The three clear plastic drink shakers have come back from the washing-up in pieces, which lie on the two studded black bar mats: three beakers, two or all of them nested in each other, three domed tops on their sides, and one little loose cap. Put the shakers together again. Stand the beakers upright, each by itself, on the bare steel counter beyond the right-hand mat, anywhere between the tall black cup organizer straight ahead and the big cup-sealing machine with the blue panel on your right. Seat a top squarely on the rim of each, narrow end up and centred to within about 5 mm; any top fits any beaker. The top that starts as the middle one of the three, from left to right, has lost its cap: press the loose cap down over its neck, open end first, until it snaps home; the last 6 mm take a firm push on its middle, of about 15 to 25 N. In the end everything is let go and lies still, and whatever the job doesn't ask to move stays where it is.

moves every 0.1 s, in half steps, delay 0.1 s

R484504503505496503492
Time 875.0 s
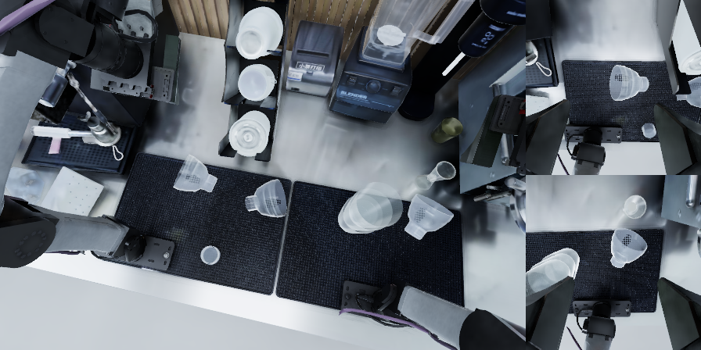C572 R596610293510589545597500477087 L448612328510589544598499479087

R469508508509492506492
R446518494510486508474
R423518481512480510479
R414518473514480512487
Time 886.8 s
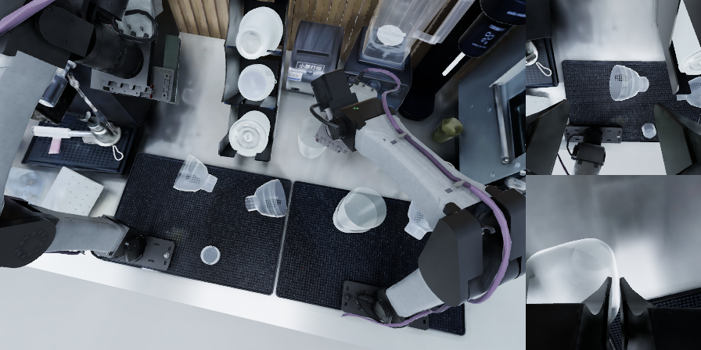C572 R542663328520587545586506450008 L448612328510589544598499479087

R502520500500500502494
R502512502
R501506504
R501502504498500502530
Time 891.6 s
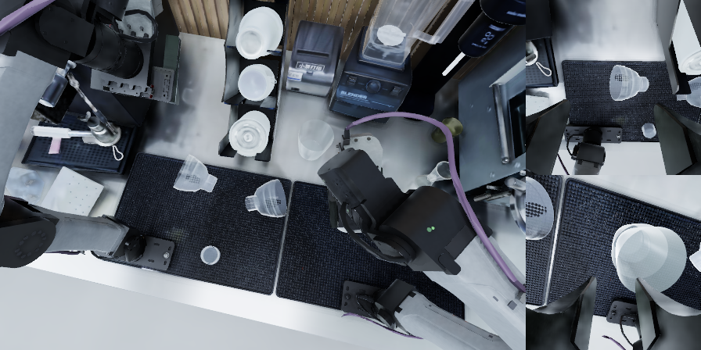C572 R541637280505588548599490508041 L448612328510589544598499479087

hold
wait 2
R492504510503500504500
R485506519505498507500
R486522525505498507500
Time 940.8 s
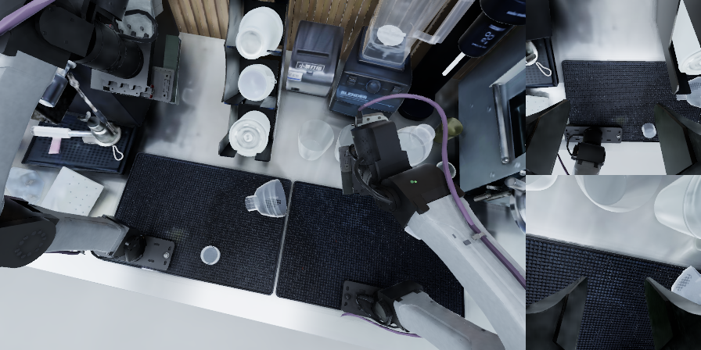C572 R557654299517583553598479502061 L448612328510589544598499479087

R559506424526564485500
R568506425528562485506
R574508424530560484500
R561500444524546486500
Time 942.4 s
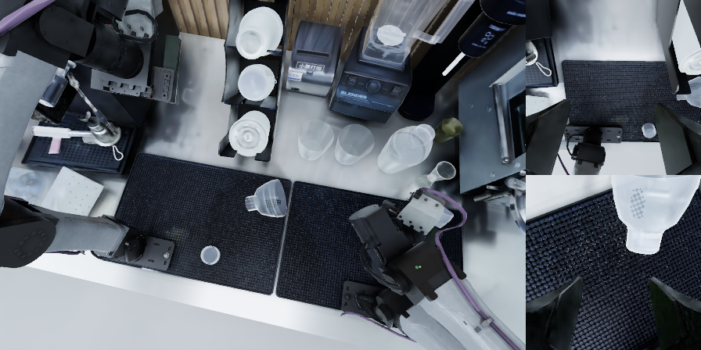C572 R579667270555567550579479442069 L448612328510589544598499479087

R541492478507514484500
R541492478507514484500
R539490481505512485500
R536488483505510485500
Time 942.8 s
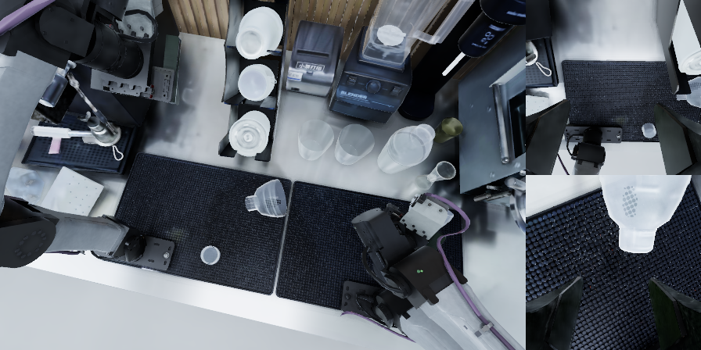C572 R581668268557566549577479440069 L448612328510589544598499479087

R530484486505508485500
R528484487503506485500
R526486487503506485500
R526486487503506485500
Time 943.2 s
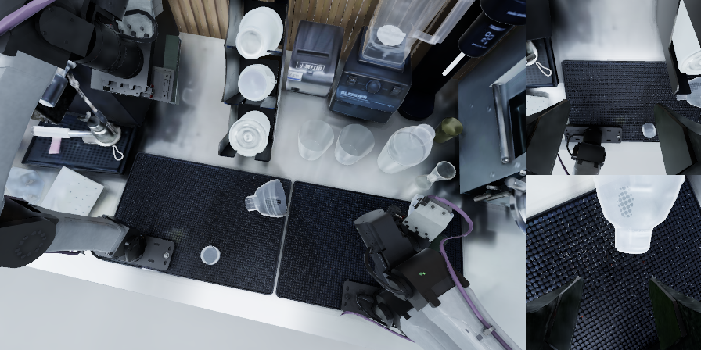C572 R582668268558565549576480438069 L448612328510589544598499479087

R523488490502506487500
R517490493502504489500
R510492498503502493500
R504496499
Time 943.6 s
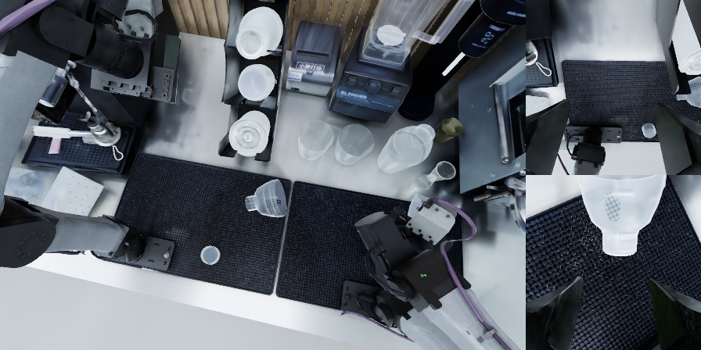C572 R584667266562562548573476436069 L448612328510589544598499479087

hold
hold
hold
hold
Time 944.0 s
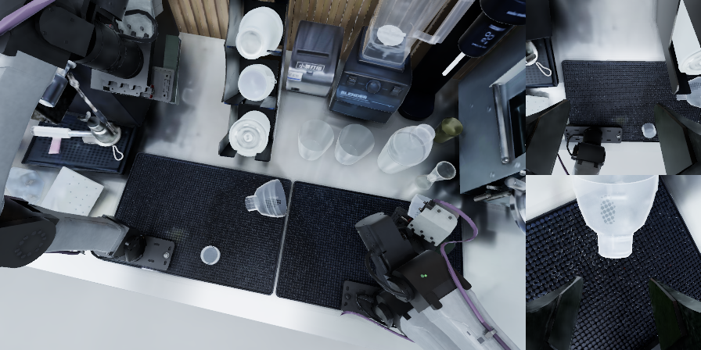C572 R585666266564560548572476435069 L448612328510589544598499479087

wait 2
R491502520500490502500
R486504537501482504500
R503514538501486504500
R519524537503492506500
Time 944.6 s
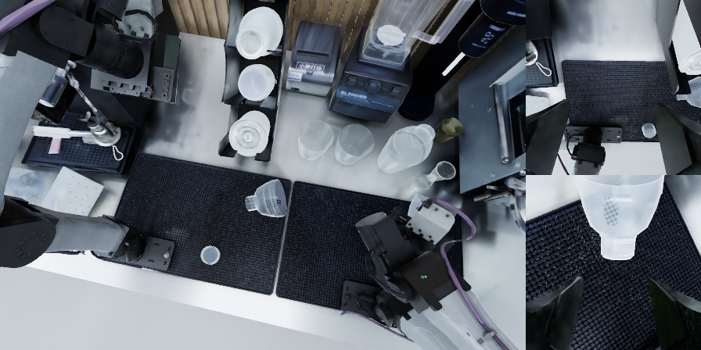C572 R585667267563560550574475437069 L448612328510589544598499479087

R526530534503496504500
R523526538503492506500
R506512542505488505500
R501504549509486506500
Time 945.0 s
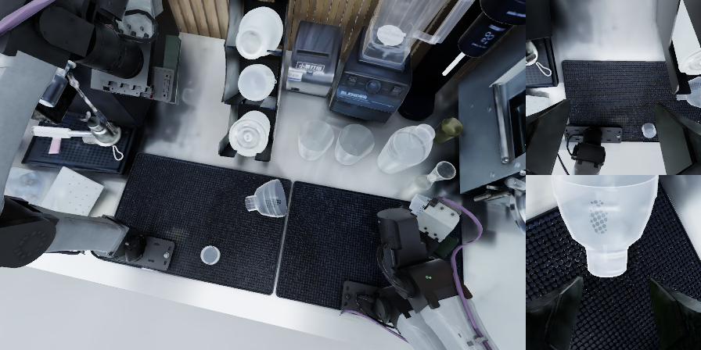C572 R593673268566561545570473434069 L448612328510589544598499479087

R500502555511486506500
R498502547511488506500
R501504540509490504500
R501504538507490505500
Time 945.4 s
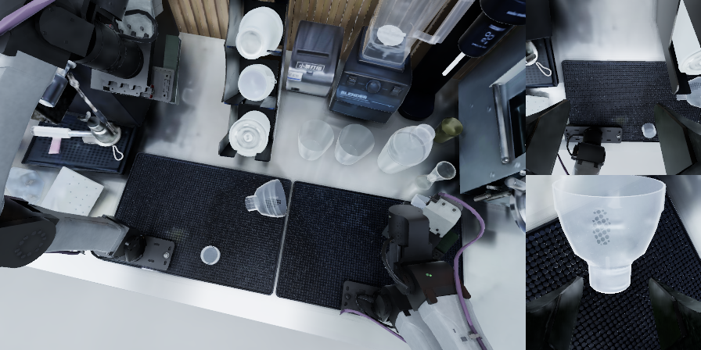C572 R594674271564560548572474435069 L448612328510589544598499479087

R504506534507492505500
R503506528505492503500
R502506524505494503500
R502506522503496504500
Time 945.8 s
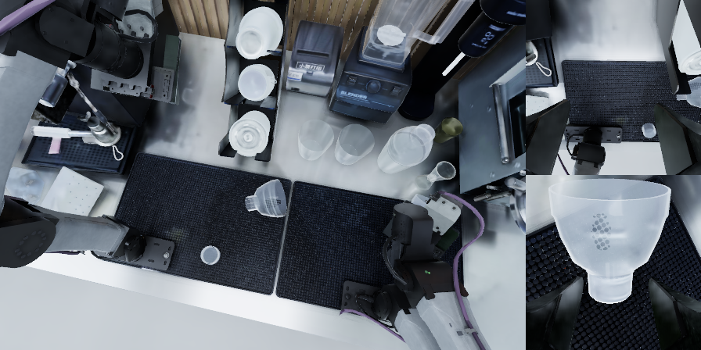C572 R595676272564560547572474436069 L448612328510589544598499479087

R503506518503496504500
R499502518505496505500
R498498521507494505500
R496498521505494505500
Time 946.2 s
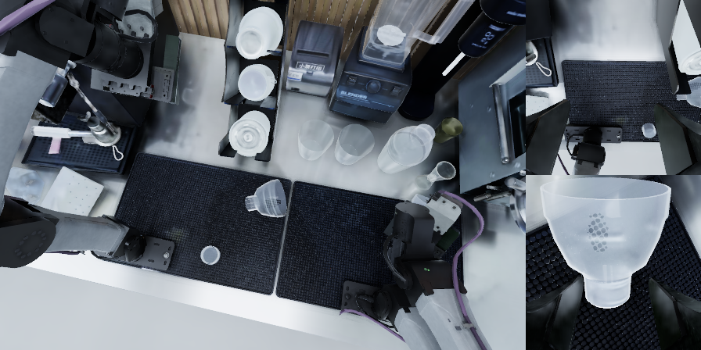C572 R596677272565561546571473435069 L448612328510589544598499479087

R495498519505494505500
R495498519507494505500
R495498519507494505500
R495498519507494503500
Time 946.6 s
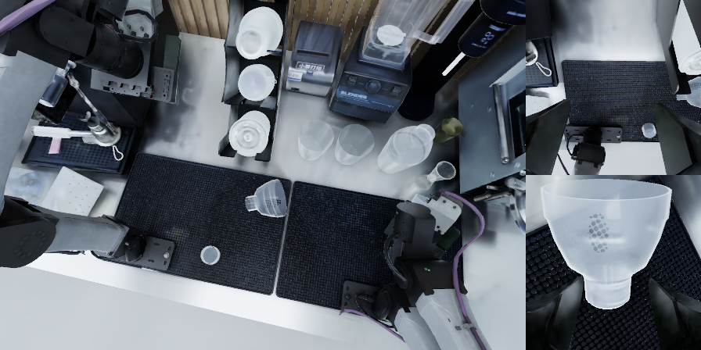C572 R596677272564561546571473435069 L448612328510589544598499479087

R495498515505496503500
R498498511
R499498504
hold
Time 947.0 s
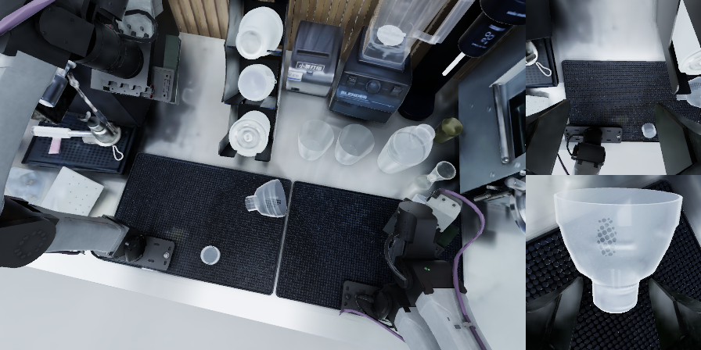C572 R596677274562561549573476437069 L448612328510589544598499479087

hold
hold
hold
R502498500500500500460
R502498500500500500460
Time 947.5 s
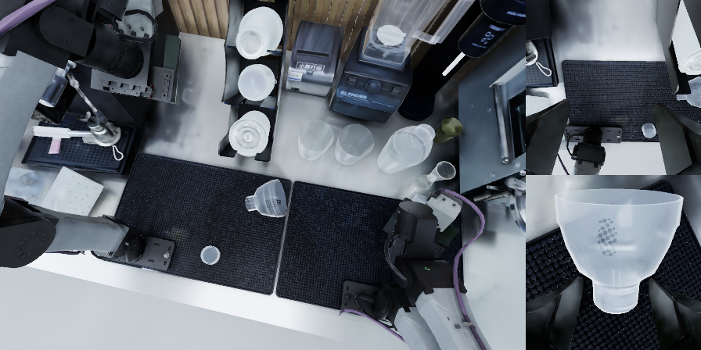C572 R596677274562561549573476437061 L448612328510589544598499479087

R500498502500500500460
R500498502500500500460
R500498502500500500460
R500498502500500500460
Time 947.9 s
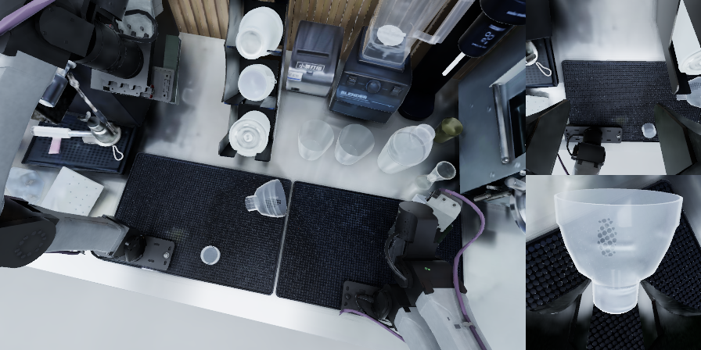C572 R596677274562561549573476437043 L448612328510589544598499479087

R500478498
R499458496496500499490
R500436498498500498490
R500420502502500500490
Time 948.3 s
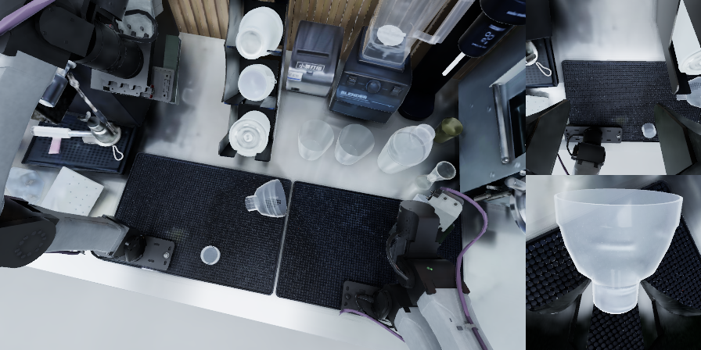C572 R596673274562562548573475437043 L448612328510589544598499479087

R502444498
R500472490
R499496486494500499490
R500498488494500499490
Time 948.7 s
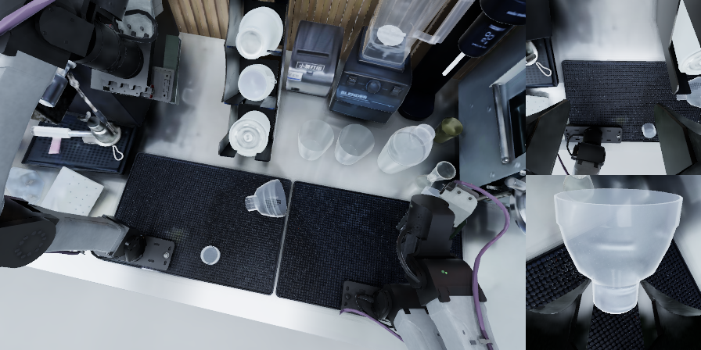C572 R596666275562560550573477436043 L448612328510589544598499479087

R501496494
R500494498
R500492500
R500492502
